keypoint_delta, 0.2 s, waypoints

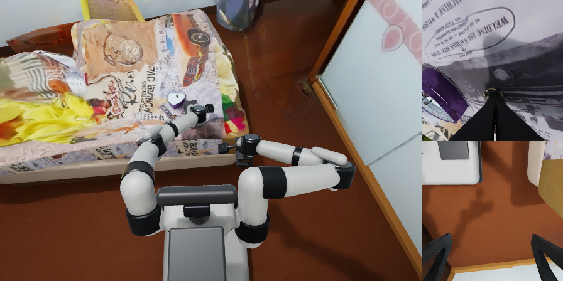R 142 1053 454, 0 100 -4, -1 4 100, 89. L -107 1144 739, -21 91 36, 16 39 -91, 0. Camera 1171, 0 89 46, 100 0 0

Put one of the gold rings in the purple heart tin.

R500500500500500496500500504 L502500490499500499499500499
